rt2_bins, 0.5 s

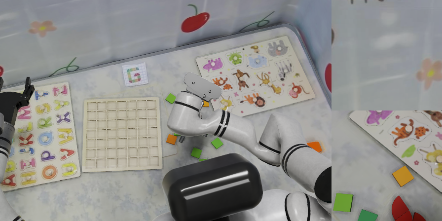R 335 -103 34, 18 -19 -97, -72 -69 0, 24. L 513 327 221, 93 -26 -27, -27 -96 -1, 64. Camera -47 97 1212, 36 -11 -93, -28 -96 0

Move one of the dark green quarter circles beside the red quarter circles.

0 115 129 123 128 128 75 177 128 128 128 128 128 128 0
